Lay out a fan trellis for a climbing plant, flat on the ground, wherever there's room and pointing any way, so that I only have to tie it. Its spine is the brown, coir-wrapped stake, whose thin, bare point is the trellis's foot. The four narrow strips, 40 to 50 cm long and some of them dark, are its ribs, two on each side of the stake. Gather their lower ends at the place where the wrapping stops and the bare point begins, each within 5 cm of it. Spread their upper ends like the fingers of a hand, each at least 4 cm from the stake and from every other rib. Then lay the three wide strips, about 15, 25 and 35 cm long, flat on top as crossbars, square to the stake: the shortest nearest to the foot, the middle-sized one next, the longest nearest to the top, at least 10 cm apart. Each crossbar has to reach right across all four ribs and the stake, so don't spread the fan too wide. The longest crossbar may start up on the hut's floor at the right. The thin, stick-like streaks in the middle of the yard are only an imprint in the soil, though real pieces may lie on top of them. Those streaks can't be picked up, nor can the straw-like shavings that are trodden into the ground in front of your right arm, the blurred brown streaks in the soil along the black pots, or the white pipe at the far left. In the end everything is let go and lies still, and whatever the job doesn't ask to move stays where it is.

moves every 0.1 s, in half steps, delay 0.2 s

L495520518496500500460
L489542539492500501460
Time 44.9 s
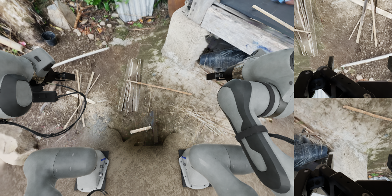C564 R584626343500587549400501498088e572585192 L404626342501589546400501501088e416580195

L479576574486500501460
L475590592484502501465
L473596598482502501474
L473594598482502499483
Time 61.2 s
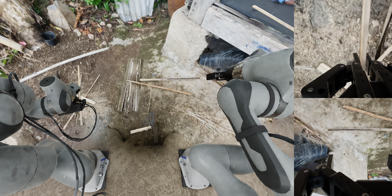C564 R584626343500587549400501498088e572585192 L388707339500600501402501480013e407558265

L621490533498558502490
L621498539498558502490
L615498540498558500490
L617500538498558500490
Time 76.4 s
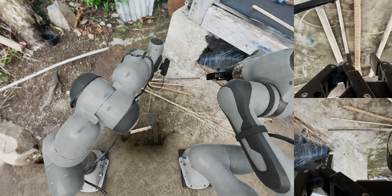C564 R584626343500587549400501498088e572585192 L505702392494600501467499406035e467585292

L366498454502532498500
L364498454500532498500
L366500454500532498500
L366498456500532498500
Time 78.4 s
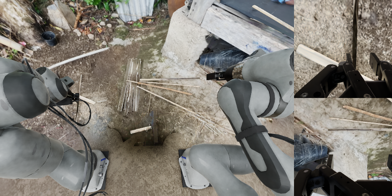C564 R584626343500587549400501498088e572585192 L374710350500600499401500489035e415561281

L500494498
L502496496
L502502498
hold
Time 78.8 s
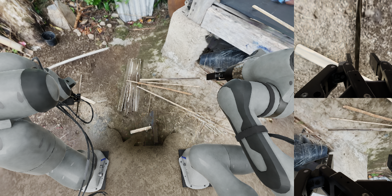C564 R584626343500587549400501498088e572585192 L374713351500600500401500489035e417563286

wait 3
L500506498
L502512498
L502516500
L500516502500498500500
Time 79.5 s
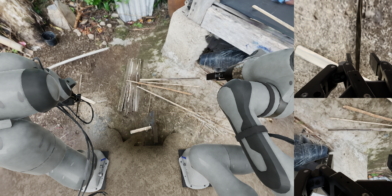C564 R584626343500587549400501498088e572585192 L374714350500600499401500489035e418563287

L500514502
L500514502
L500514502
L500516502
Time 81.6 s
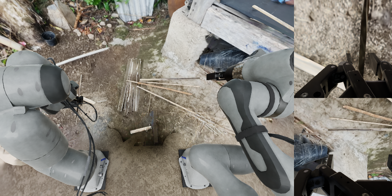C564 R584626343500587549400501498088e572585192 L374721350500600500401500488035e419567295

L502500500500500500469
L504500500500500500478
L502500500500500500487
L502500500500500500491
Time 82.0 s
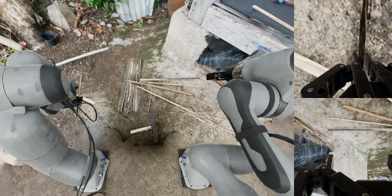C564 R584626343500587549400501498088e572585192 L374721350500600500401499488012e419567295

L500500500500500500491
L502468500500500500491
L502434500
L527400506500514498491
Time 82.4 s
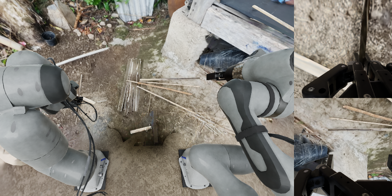C564 R584626343500587549400501498088e572585192 L374720350499600499401499488010e418565290

L526430500500518498491
L538432503500520500491
L524456500498518502491
L573450515500530500491
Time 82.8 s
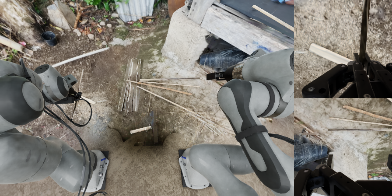C564 R584626343500587549400501498088e572585192 L379705351500600500400500498010e412559275

L606462518500544500491
L642480528500550500491
L638494528498550500491
L630500529500550500491
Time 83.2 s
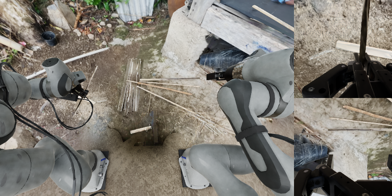C564 R584626343500587549400501498088e572585192 L397697354499600500403500525010e406558265

L635498532500550500491
L635498532500550500491
L633498532498550500491
L637498532498550500491
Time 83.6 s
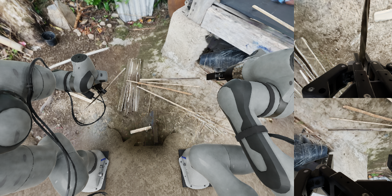C564 R584626343500587549400501498088e572585192 L426697360499600500420499560010e414558269

L637498532498550498491
L635498532500550498491
L635498532500548500491
L637498532500550500491
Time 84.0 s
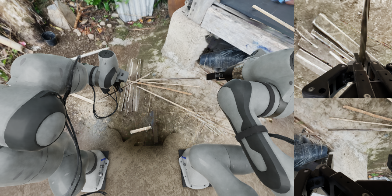C564 R584626343500587549400501498088e572585192 L455697365498600499449500586010e430560276

L637498532498550500491e561530536
L635498532498550500491e555534538
L633496534498550500491
L635508534500550500491
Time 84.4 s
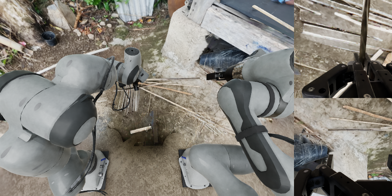C564 R584626343500587549400501498088e572585192 L488697371497600500489500599010e446567283

L637522532500550500491
L606558528498548500491
L580584524498544500491
L535580517500524498491
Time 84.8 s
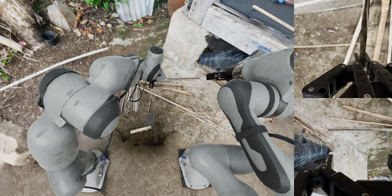C564 R584626343500587549400501498088e572585192 L515703376497600501527500596010e458577290

L513558511
L498516502
hold
L502496504
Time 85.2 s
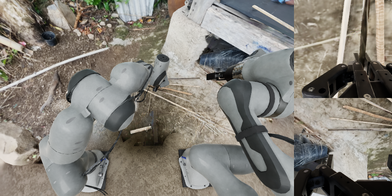C564 R584626343500587549400501498088e572585192 L519716378497600501537500593010e465586295

L500496504
L500496504
L500496502
hold
hold
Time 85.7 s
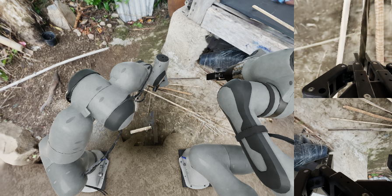C564 R584626343500587549400501498088e572585192 L519716378497600501537500593010e465586296

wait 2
L500512500
L498524502
L498530504
L500526504
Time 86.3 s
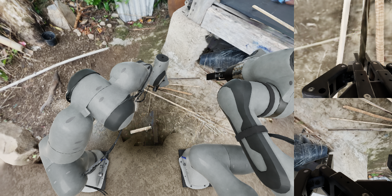C564 R584626343500587549400501498088e572585192 L519717378497600501537500593010e465586296

L502514502
L502510502
L502506504500498500514
L502502502500498500513
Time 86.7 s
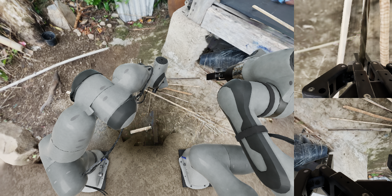C564 R584626343500587549400501498088e572585192 L519721378497600501537500593010e466589297

L502500502500500500513
hold
hold
hold
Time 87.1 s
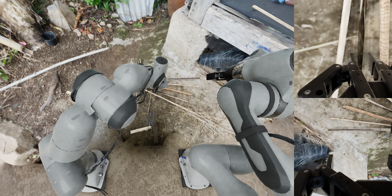C564 R584626343500587549400501498088e572585192 L519722378498600501537500593023e466589298

R474516498496508500460 L498470500
R448532496494518500460 L498442500
R406556497490530499460 L462410497500500500523
R387566496486536501467 L425404489500500500523
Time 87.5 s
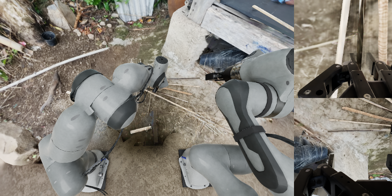C564 R581628342502588548400501502080e571584192 L520719379498600501537500593023e465587297

R375572495484538503477 L383436485500500500520
R377570495486538505487 L370466483500500500511
R381570485486538505500 L364496484
R382572477486540505500 L369500486
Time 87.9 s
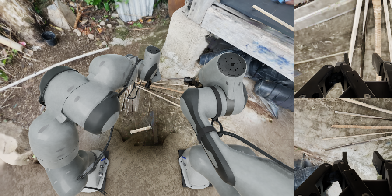C564 R555644340512593535405500532042e564579198 L499702377498600500536501593046e452573290

R387570464486540507500 L366498484
R388572456486538507500 L367498486
R396572443488538507500 L366500484500502498500
R399572437489538509500 L368500484
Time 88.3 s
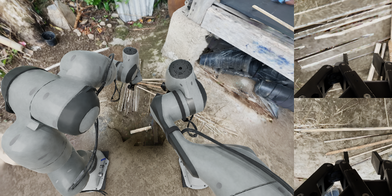C564 R534658334516596523416500555042e559573206 L474702375498600500536500593046e442567286

R403572431489538511500 L367500486
R404572427489538511500 L369500486
R405576429493538513500 L369500486
R405578429493538513500 L369500486
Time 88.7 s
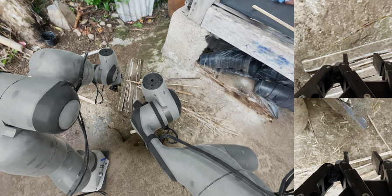C564 R511675318513599509438501578042e555569213 L443702372499600500537500593046e430562283

R415594436493538513500 L369500486
R422604446493538515500 L369500486
R446616468497536514500 L369498486500502498500
R466622478497534512500e440484613 L369498486
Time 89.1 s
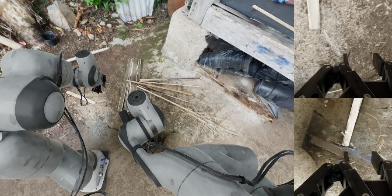C564 R495690305507600502459501591042e551566221 L418702370499600500537500593046e423561281

R485596493499518508500 L371504485
R490570501498506504500e446508560 L373508487
R494534500 L383530491e477518542
R496510500 L397548494e478526558
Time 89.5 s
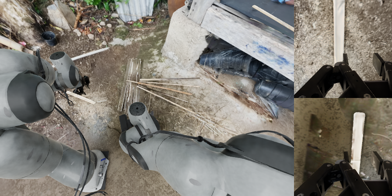C564 R489711301500600500476501597042e542564238 L390702366500600500537500593046e417561282

R494498498 L444558498
L486554505
L513528507
L498508500
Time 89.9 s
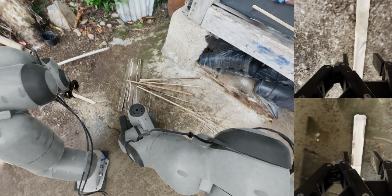C564 R489714301500600499476501597042e538565241 L372711365500600500537501593046e413565291

L494494498
L500496500
hold
hold
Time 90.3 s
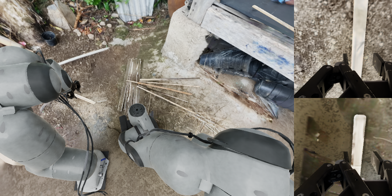C564 R489714301500600499477501597042e538565240 L373713365500600500537500593046e414567294

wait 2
R500506500
R500512500
R500516502
R498516502
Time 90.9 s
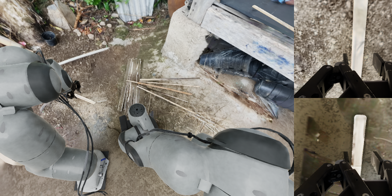C564 R489715301500600499477501597042e537565241 L373713365500600500538500593046e414567294

R498514500
R496514500
R496514500
R498510502
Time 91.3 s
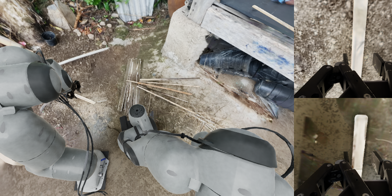C564 R489717302500600499477501597042e534567241 L373713365500600500537500593046e414567294

R500508502
R498508500
R498508500
R498506502
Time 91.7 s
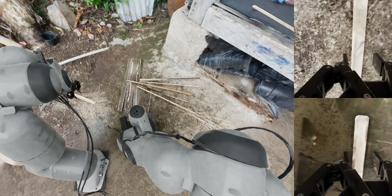C564 R489720302500600499477501597042e532568241 L373713365500600500537500593046e414567294

R500504500
R500504502
R500504500
R498504500
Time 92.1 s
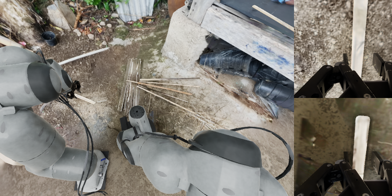C564 R489721302500600499477501597042e531569241 L373713365500600500537500593046e414567294

R498504500
R498504502
R498504502
R498504502
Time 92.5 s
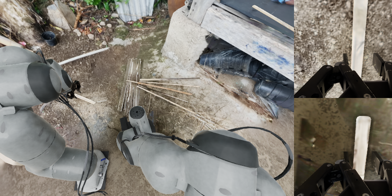C564 R489722301500600499477501597042e530569241 L373713365500600500537500593046e414567294

R500504500
R500500500
hold
hold
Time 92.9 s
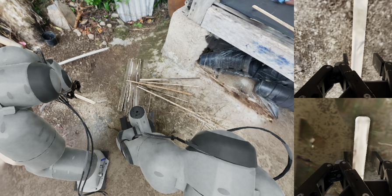C564 R488722302500600499476501597042e529569241 L373713365500600500537500593046e414567294

hold
R500502500500500500460
R500500500
R500500500500500500504
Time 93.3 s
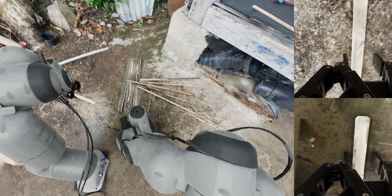C564 R488722302500600499476501597040e530569241 L373713365500600500537500593046e414567294

R502500498500500500513
R502506498500500500521
R502506498500500500514
R502504500500500500505
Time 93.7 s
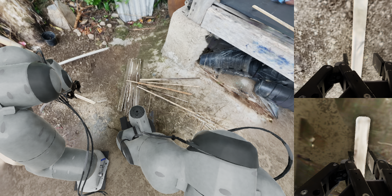C564 R488722302500600499476501597032e530569241 L373713365500600500537500593046e414567294

hold
R502502500502500500460
R502502500502500498460
R502502498500500498462
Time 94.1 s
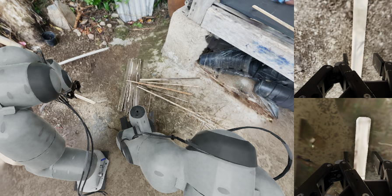C564 R488722302500600499477501597040e530569241 L373713365500600500537500593046e414567294

R500500500500500500500
R500500500500500500508
R500500502500500500508
R500508502500500500508
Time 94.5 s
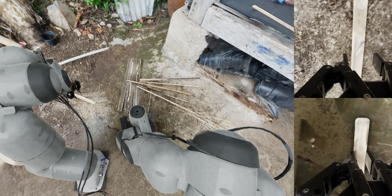C564 R488721302499600499476501597021e530569241 L373713365500600500537500593046e414567294

R500508502
R498506500502500500471
R500500500500500500500
R500500500
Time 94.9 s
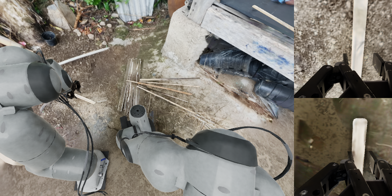C564 R488721302499600498477501597029e530569241 L373713365500600500537500593046e414567294

R502508498498500500508
R502508500500500500508
R502498498500500500508
hold
